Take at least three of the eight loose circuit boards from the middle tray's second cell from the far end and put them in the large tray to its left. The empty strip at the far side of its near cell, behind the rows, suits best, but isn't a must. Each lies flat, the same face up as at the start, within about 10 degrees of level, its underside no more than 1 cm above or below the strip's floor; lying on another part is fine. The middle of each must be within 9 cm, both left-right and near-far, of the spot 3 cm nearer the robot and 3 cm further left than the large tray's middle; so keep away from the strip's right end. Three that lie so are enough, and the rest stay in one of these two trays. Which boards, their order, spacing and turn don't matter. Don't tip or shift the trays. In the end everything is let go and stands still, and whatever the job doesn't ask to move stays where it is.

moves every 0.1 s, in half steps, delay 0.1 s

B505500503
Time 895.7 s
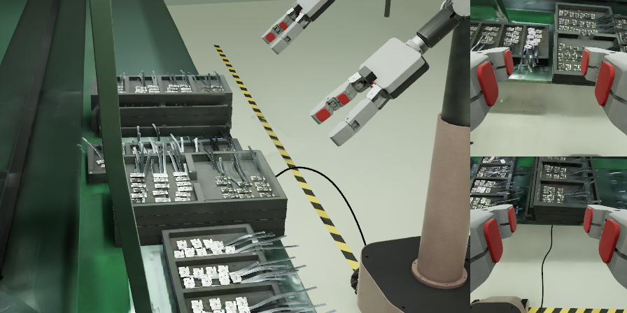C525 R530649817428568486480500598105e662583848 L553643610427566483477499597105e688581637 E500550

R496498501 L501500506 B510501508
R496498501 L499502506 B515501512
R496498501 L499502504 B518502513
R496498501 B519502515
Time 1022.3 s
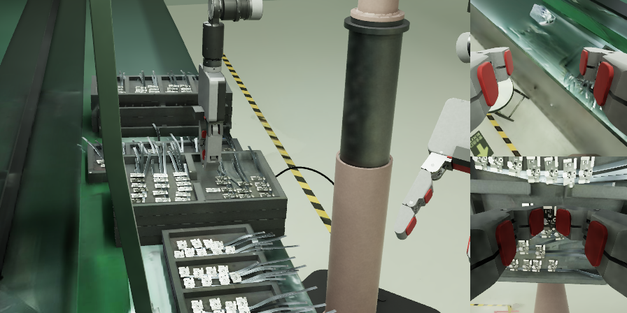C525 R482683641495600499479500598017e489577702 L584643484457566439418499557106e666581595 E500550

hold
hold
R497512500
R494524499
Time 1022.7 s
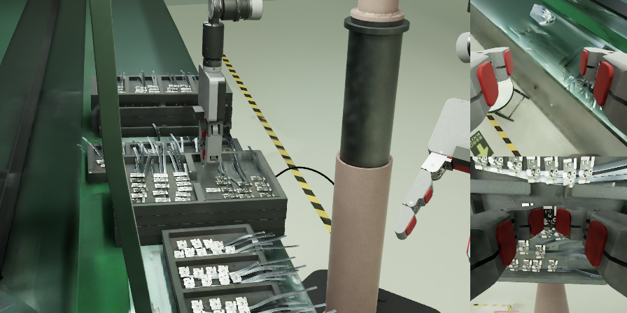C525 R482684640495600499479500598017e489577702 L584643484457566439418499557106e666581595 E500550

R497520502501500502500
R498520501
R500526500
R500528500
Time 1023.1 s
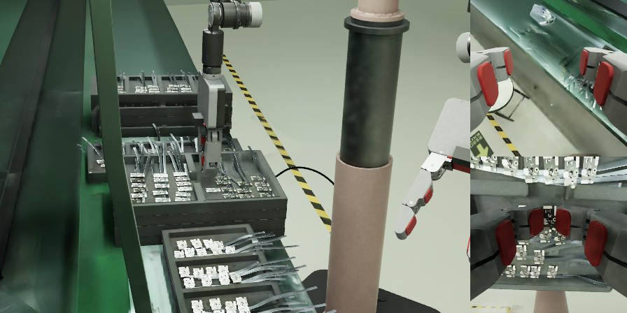C525 R482688641495600499479499598017e489577701 L584643484457566439418499557106e666581595 E500550

R501526502
R500520503
R498516501
R500512500
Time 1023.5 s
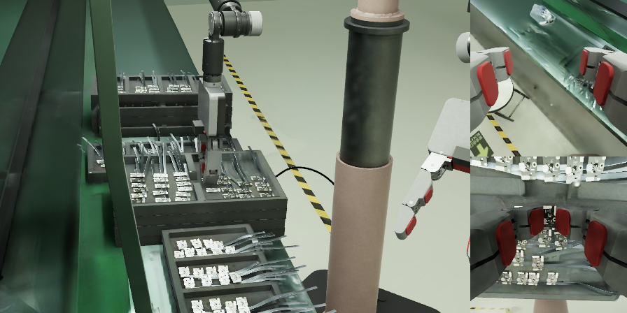C525 R482693641495600499479499598017e490577700 L584643484457566439418499557106e666581595 E500550

R500506500
hold
R500502500
R500502500500500500516
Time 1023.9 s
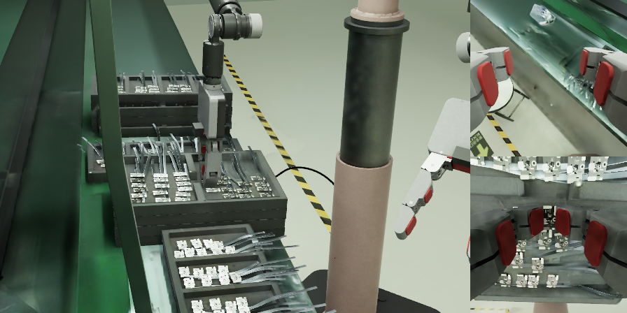C525 R482694641495600499479499598017e490577700 L584643484457566439418499557106e666581595 E500550

R500500500500500500516
R500498500500500500505
hold
R500488500
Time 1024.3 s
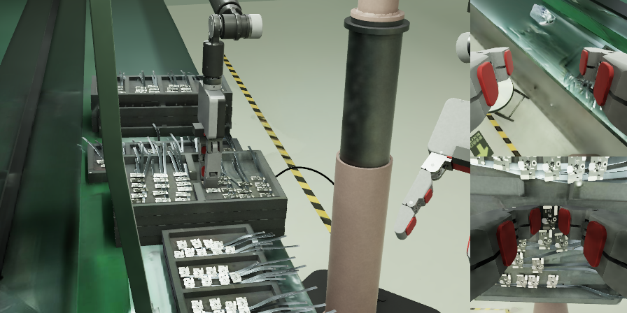C525 R482694641495600499479499598031e490577700 L584643484457566439418499557106e666581595 E500550

R500478500
R502474499
R500472500
R500482500
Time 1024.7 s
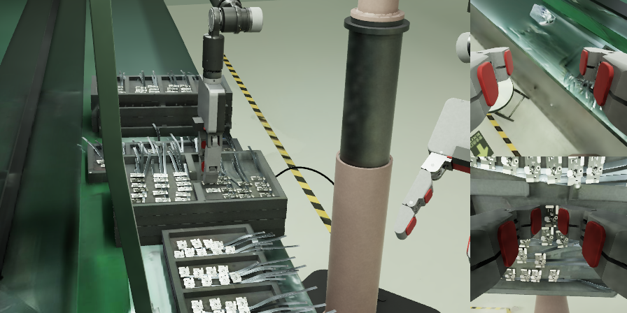C525 R482689640494600499479500598031e490577700 L584643484457566439418499557106e666581595 E500550

R500482500500500500540
R500474500500500500540
R502472499500500500540
R500480500500500500534
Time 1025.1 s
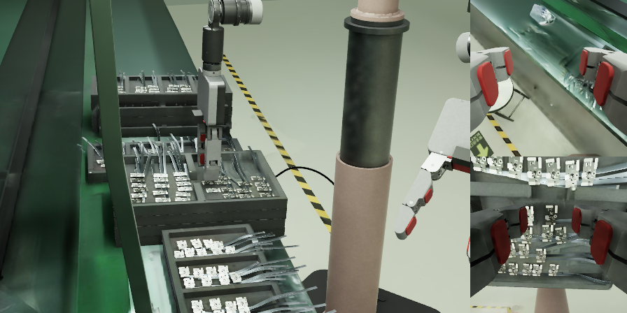C525 R481685640494600499479500598080e489577701 L584643484457566439418499557106e666581595 E500550

R499492498500500500517
hold
hold
hold
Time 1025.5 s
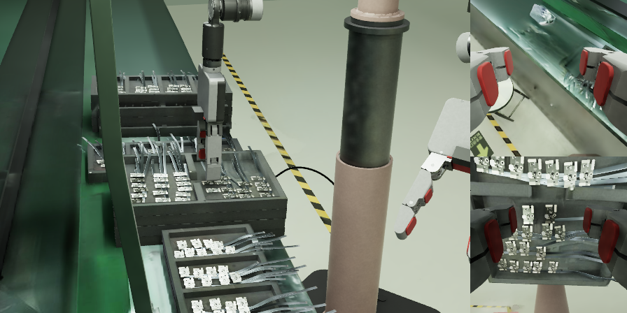C525 R482683640494600499479500598106e489577701 L584643484457566439418499557106e666581595 E500550

hold
hold
hold
hold
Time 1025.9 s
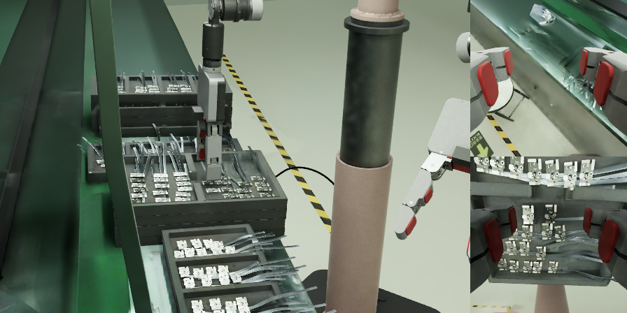C525 R482683640494600499479500598106e489577701 L584643484457566439418499557106e666581595 E500550

hold
hold
hold
hold
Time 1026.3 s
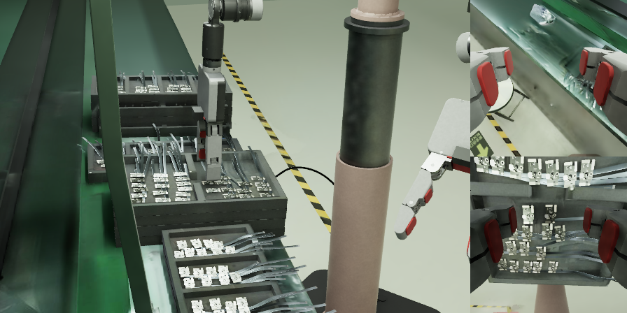C525 R482683640494600499479500598106e489577701 L584643484457566439418499557106e666581595 E500550

hold
hold
hold
hold
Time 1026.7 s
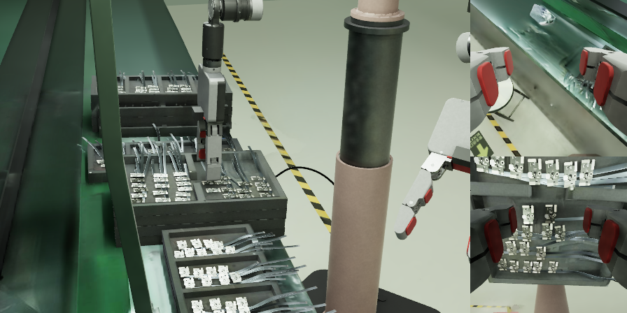C525 R482683640494600499479500598106e489577701 L584643484457566439418499557106e666581595 E500550

hold
hold
hold
hold
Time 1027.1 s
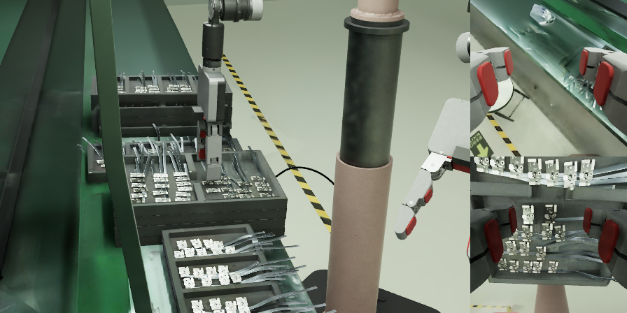C525 R482683640494600499479500598106e489577701 L584643484457566439418499557106e666581595 E500550

hold
hold
hold
hold
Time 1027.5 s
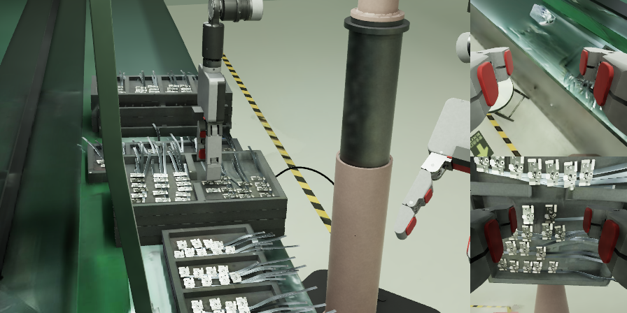C525 R482683640494600499479500598106e489577701 L584643484457566439418499557106e666581595 E500550

hold
hold
hold
hold
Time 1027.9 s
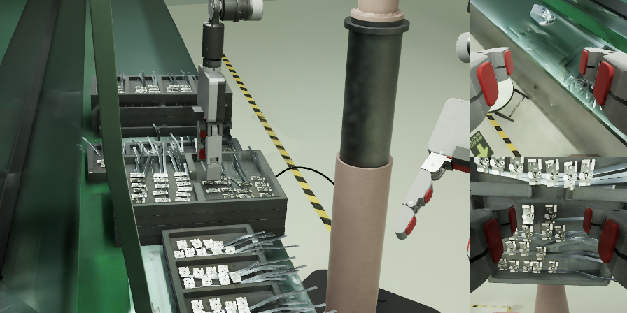C525 R482683640494600499479500598106e489577701 L584643484457566439418499557106e666581595 E500550

hold
hold
hold
hold
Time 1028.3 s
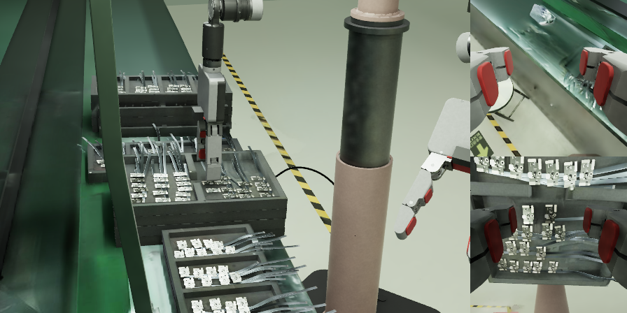C525 R482683640494600499479500598106e489577701 L584643484457566439418499557106e666581595 E500550

hold
hold
R499500508e500504510
R495502528501500494500e498508526
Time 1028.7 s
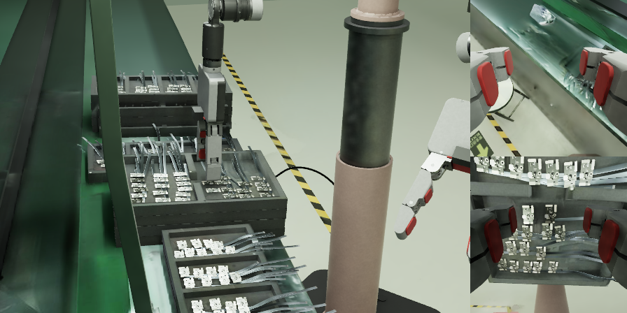C525 R482683640494600499479500598106e489577702 L584643484457566439418499557106e666581595 E500550

R486502556500502490500e499514547
R471500581502506489500e501518568
R455494600500506490500e500516578
R437484612498504494500e501512589
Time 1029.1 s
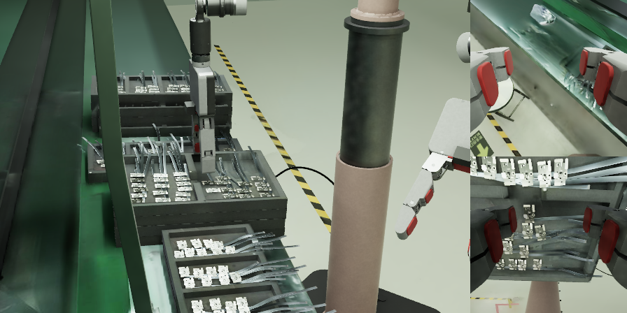C525 R477683653501600500480500598106e489579712 L584643484457566439418499557106e666581595 E500550

R420476624e502506594
R413466624499502506500e504498590
R411458618500500510500e505494584
R422456605500496510500e505490570
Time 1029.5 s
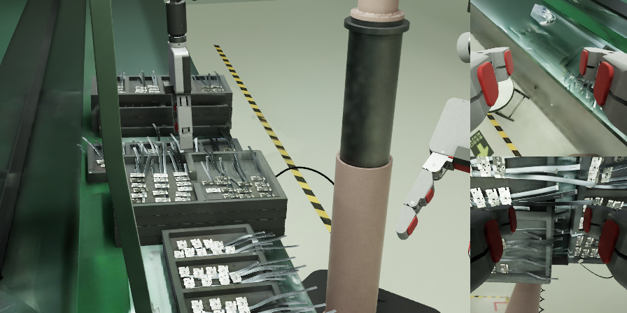C525 R460676678501600499481501598106e489580730 L584643484457566439418499557106e666581595 E500550

R439460581500496510500e505490553
R464474549500498507500e503494532
R486490519e501498512
R498498504
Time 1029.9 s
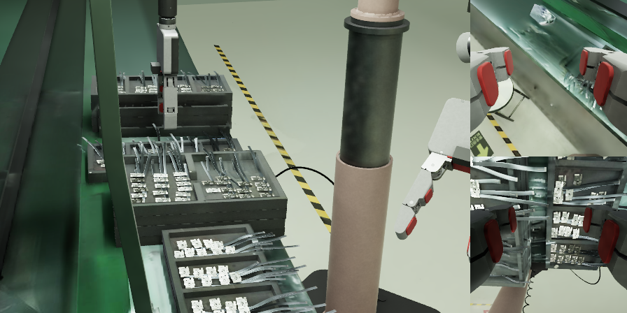C525 R450669692495600499479500598106e490579740 L584643484457566439418499557106e666581595 E500550

hold
hold
hold
hold
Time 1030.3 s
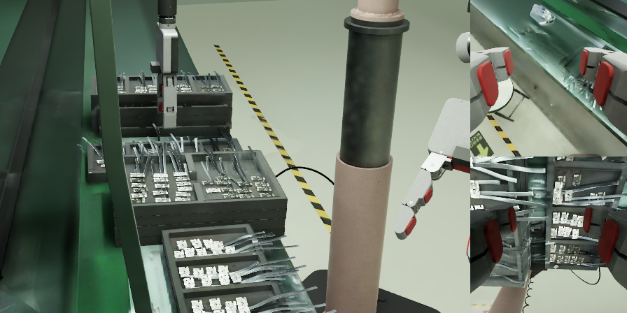C525 R450669692495600499479500598106e491579741 L584643484457566439418499557106e666581595 E500550

hold
hold
hold
hold
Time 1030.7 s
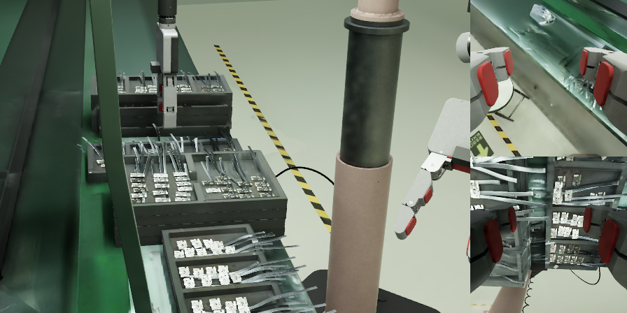C525 R450669692495600499479500598106e491579741 L584643484457566439418499557106e666581595 E500550

hold
hold
hold
hold
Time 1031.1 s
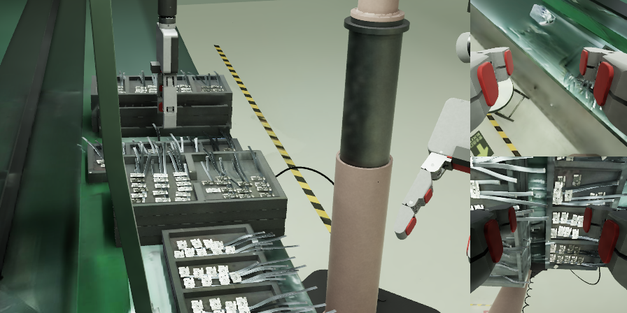C525 R450669692495600499479500598106e491579741 L584643484457566439418499557106e666581595 E500550

hold
hold
hold
hold
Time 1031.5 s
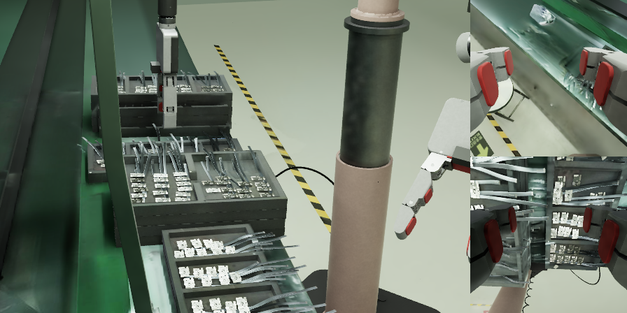C525 R450669692495600499479500598106e491579741 L584643484457566439418499557106e666581595 E500550

hold
hold
hold
hold
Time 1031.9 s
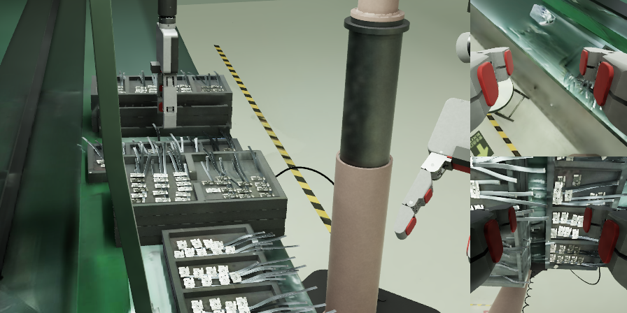C525 R450669692495600499479500598106e491579741 L584643484457566439418499557106e666581595 E500550

hold
hold
hold
hold
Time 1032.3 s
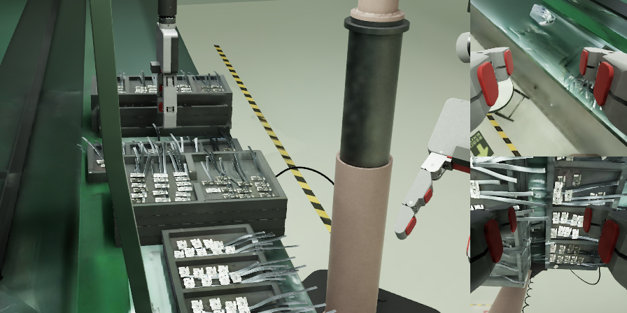C525 R450669692495600499479500598106e491579741 L584643484457566439418499557106e666581595 E500550

hold
hold
hold
hold
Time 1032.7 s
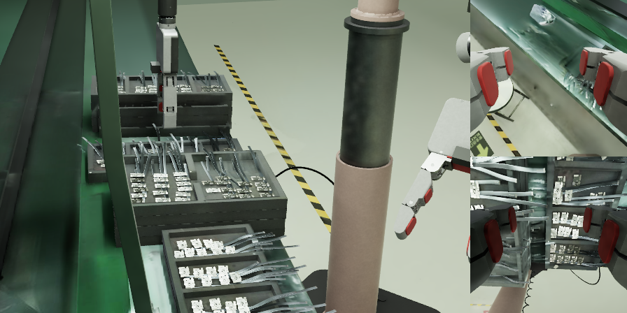C525 R450669692495600499479500598106e491579741 L584643484457566439418499557106e666581595 E500550

hold
hold
hold
hold
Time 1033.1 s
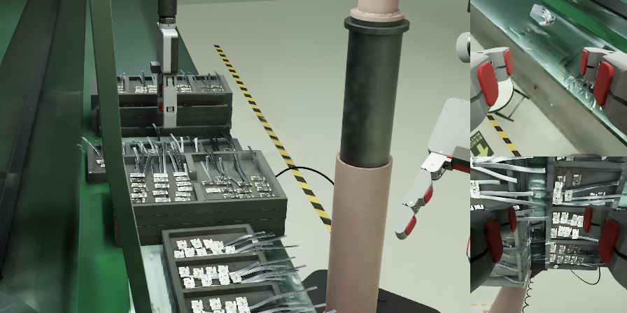C525 R450669692495600499479500598106e491579741 L584643484457566439418499557106e666581595 E500550

hold
hold
hold
hold
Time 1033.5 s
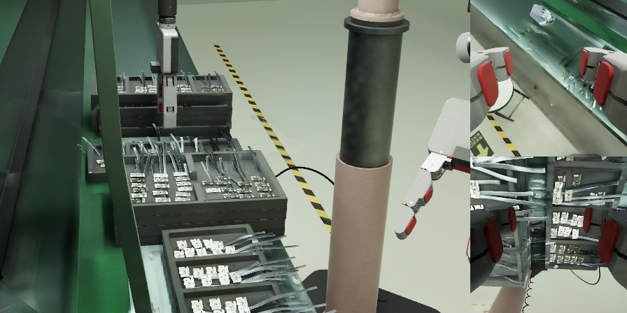C525 R450669692495600499479500598106e491579741 L584643484457566439418499557106e666581595 E500550

hold
hold
hold
hold
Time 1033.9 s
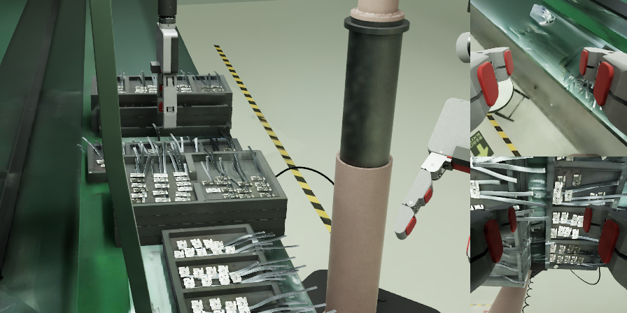C525 R450669692495600499479500598106e491579741 L584643484457566439418499557106e666581595 E500550

hold
hold
hold
hold
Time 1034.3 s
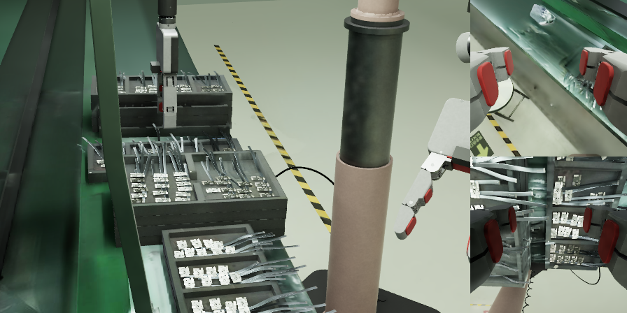C525 R450669692495600499479500598106e491579741 L584643484457566439418499557106e666581595 E500550

hold
R499504498e498500497
R495516496502498499500e492498496
R489532495500496497500e485496496
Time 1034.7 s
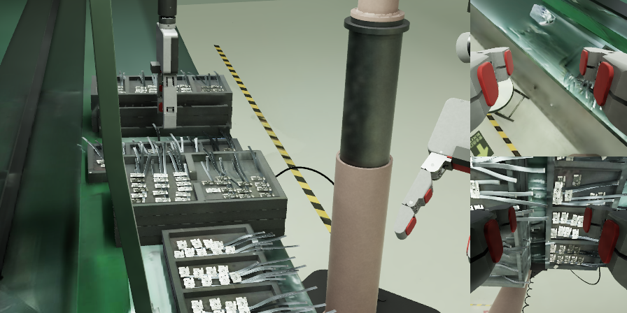C525 R450670693495600499478500598106e490579741 L584643484457566439418499557106e666581595 E500550

R484546494500494497500e480494499
R479556498500494497500e474492498
R473564504500494497500e472490498
R468568513e469490497
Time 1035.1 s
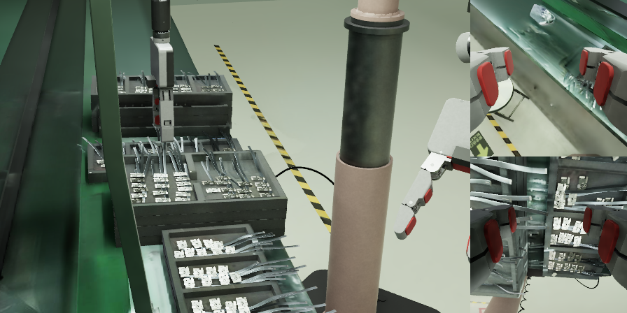C525 R446681691497600499474501597106e486577740 L583643484457566439418499557106e666581595 E500550

R462566522e468488496
R456564531502502499500e465486495
R450558537502504499500e467486494
R447548542501506502500e471486496
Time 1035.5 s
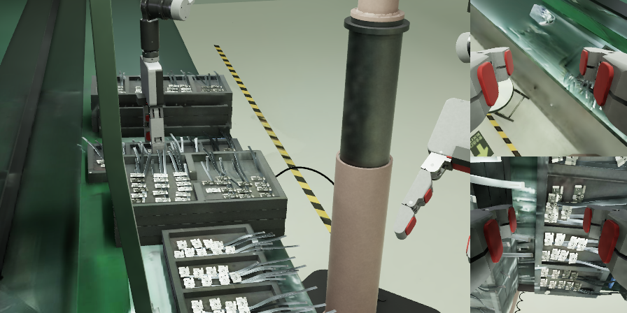C525 R438695696498600499474501597106e479575740 L583643484457566439418499557106e666581595 E500550

R448538544501508504500e477488502
R454530542501506504500e481490501
R464522535501504504500e486492500
R478512520e491494501
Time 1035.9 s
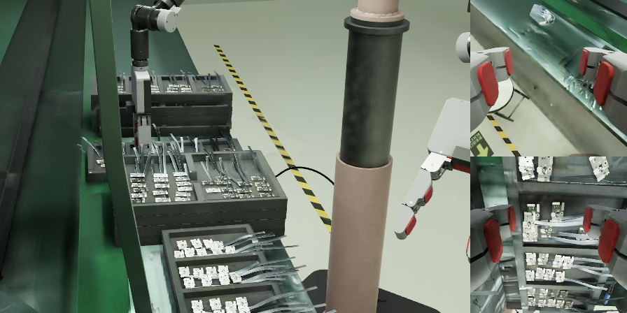C525 R428703704496600499478500598106e475572739 L583643484457566439418499557106e666581595 E500550

R491502509e496498501
hold
hold
hold
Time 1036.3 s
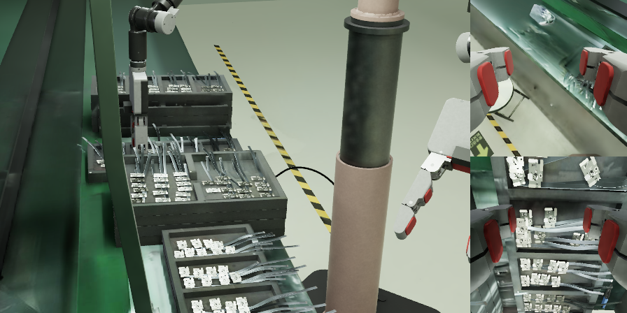C525 R426704706495600499479500598106e474572739 L583643484457566439418499557106e666581595 E500550

hold
hold
hold
hold
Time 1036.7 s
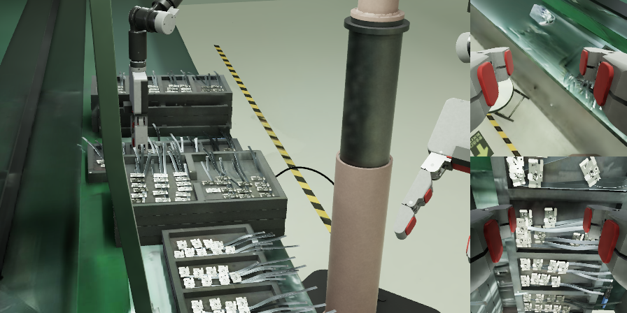C525 R426704706495600499479500598106e474572739 L583643484457566439418499557106e666581595 E500550

hold
hold
hold
hold
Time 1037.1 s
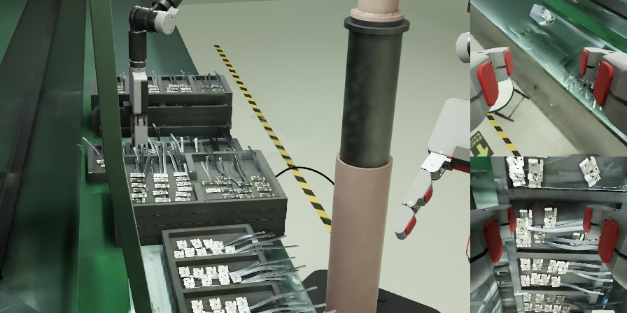C525 R426704706495600499479500598106e474572739 L583643484457566439418499557106e666581595 E500550

hold
hold
hold
hold
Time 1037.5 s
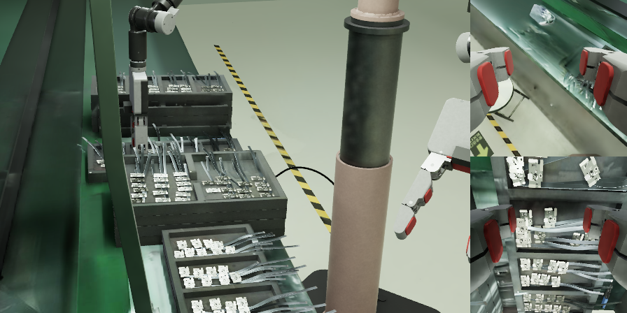C525 R426704706495600499479500598106e474572739 L583643484457566439418499557106e666581595 E500550

hold
hold
hold
hold
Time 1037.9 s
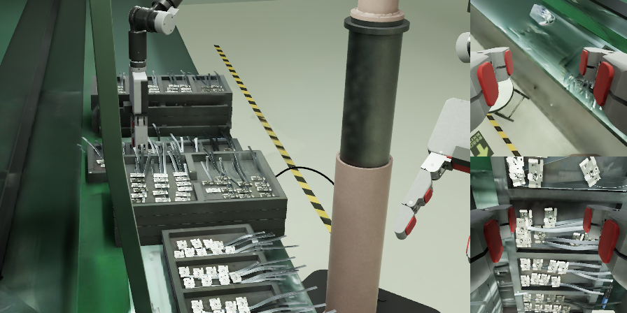C525 R426704706495600499479500598106e474572739 L583643484457566439418499557106e666581595 E500550

hold
hold
hold
hold
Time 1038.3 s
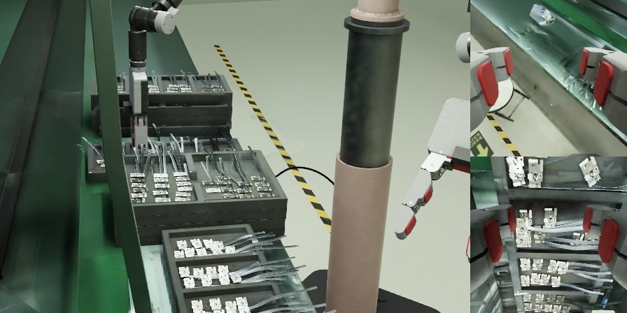C525 R426704706495600499479500598106e474572739 L583643484457566439418499557106e666581595 E500550

hold
hold
hold
hold
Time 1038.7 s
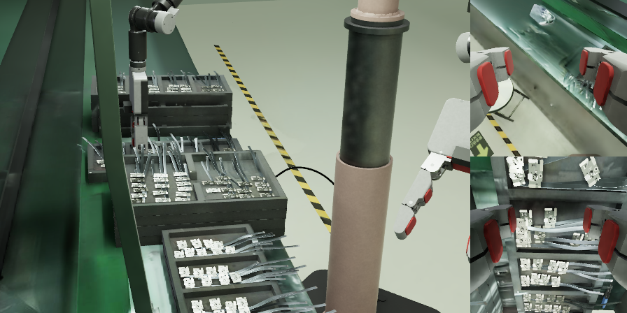C525 R426704706495600499479500598106e474572739 L583643484457566439418499557106e666581595 E500550

hold
hold
hold
hold
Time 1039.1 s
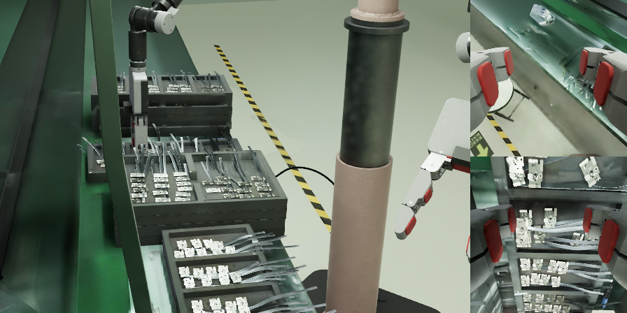C525 R426704706495600499479500598106e474572739 L583643484457566439418499557106e666581595 E500550

hold
hold
hold
hold
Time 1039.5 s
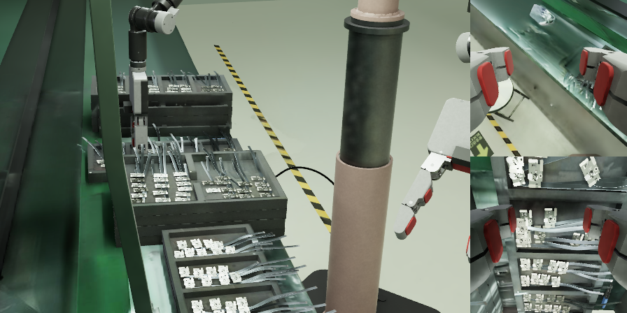C525 R426704706495600499479500598106e474572739 L583643484457566439418499557106e666581595 E500550

hold
hold
hold
hold
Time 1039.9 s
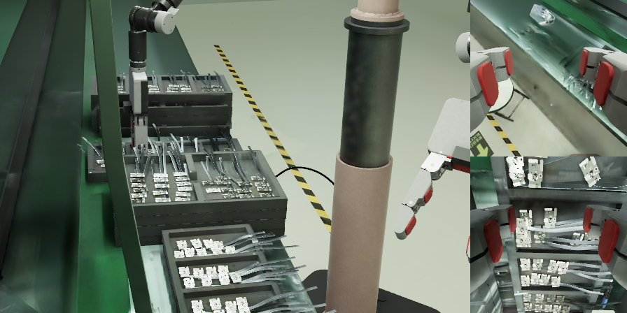C525 R426704706495600499479500598106e474572739 L583643484457566439418499557106e666581595 E500550

hold
hold
hold
hold
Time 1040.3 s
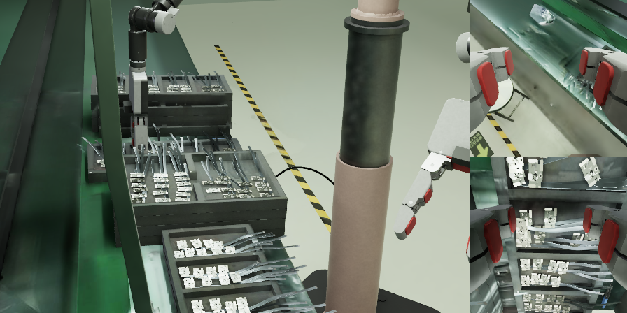C525 R426704706495600499479499598106e474572739 L583643484457566439418499557106e666581595 E500550

hold
hold
R501502502498504501460
R500504503498506501460
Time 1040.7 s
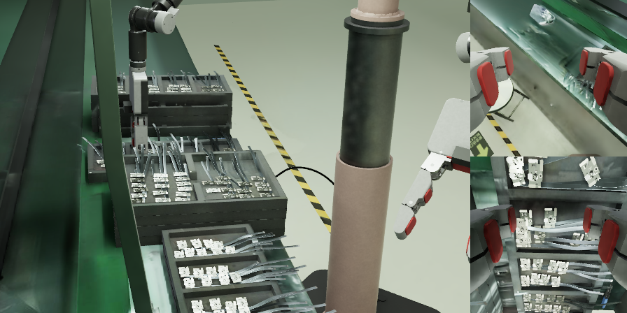C525 R426704706495600499479500598087e474572739 L584643484457566439418499557106e666581595 E500550

R500506503500504500467
R500506500500502500468
R499508498
R502508499
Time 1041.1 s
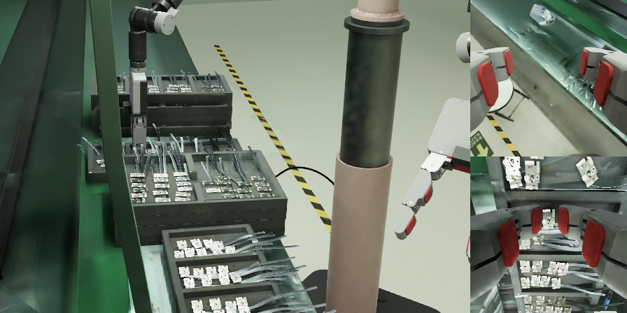C525 R425705707494600499481500598032e474572739 L584643484457566439418499557106e666581595 E500550

R502510499
R500512500
R499514498
R499516498
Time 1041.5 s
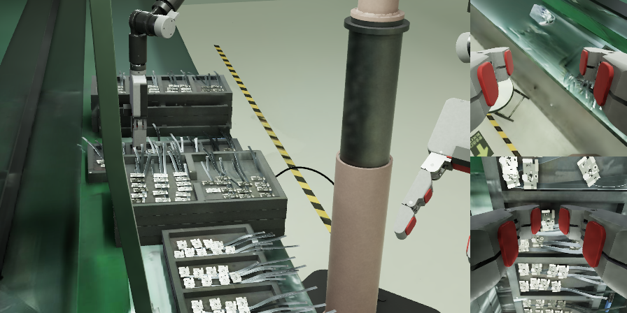C525 R425707707494600499481500598033e473572737 L583643484457566439418499557106e666581595 E500550

R502516499
R502516499
R502512499
R500508500
